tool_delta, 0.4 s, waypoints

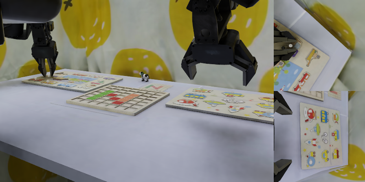R 181 131 568, 26 87 43, 85 0 -52, 106. L -344 189 1013, -5 93 36, 99 1 13, 19. Camera 218, 0 25 97, 100 0 0

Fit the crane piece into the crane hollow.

R500500500500500500501 L477521465497508506502
